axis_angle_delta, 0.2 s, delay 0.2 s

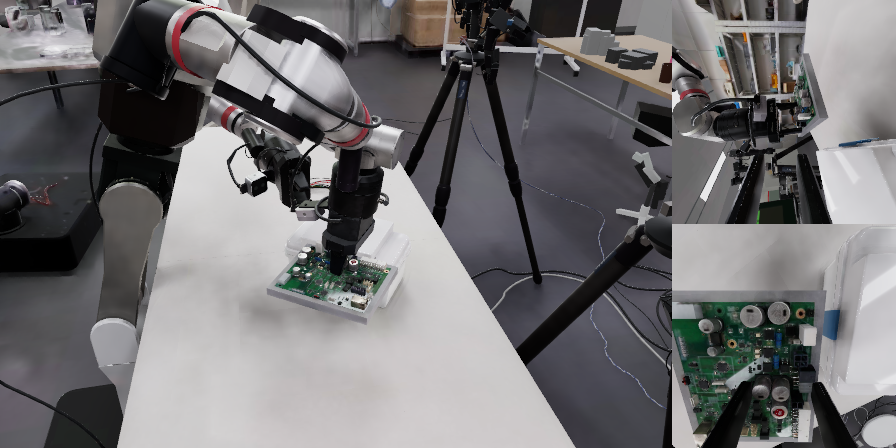R 274 -244 179, -10 7 -99, 56 83 0, 61. L 214 -82 233, 20 -97 -10, 1 10 -99, 30. Camera 124 -1061 749, 14 85 -51, 99 -16 0

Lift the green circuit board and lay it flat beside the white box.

right position: -0.2 -0.3 -2.3; rotation: -0.38 0.79 0.48 0.1; gripper: 4.0
left position: 0.9 0.9 0.1; rotation: 0.42 0.73 0.54 4.2; gripper: 3.2
